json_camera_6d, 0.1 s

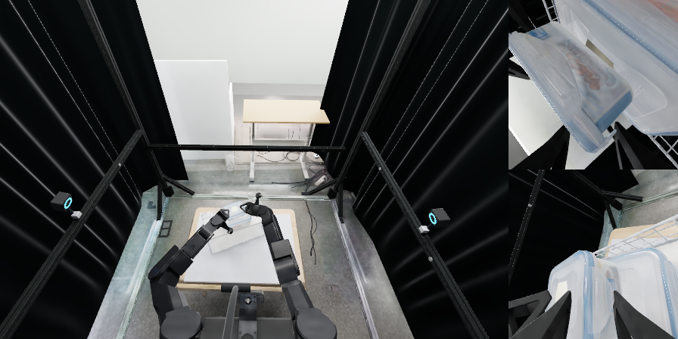R -67 236 1293, -79 -3 61, 55 40 74, 39. L -172 264 1268, 33 -24 91, -58 71 40, 43. Camera 1412, 2 -71 -71
{"right": {"position": [-0.067, 0.236, 1.293], "rotation": [0.267, -0.916, 0.300, 0.547, 0.400, 0.735], "gripper": 0.039}, "left": {"position": [-0.172, 0.264, 1.268], "rotation": [0.741, 0.664, -0.097, -0.583, 0.709, 0.397], "gripper": 0.043}}

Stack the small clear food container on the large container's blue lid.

{"right": {"position": [-0.065, 0.249, 1.303], "rotation": [0.261, -0.912, 0.316, 0.556, 0.410, 0.723], "gripper": 0.035}, "left": {"position": [-0.170, 0.272, 1.275], "rotation": [0.741, 0.664, -0.100, -0.581, 0.708, 0.401], "gripper": 0.037}}
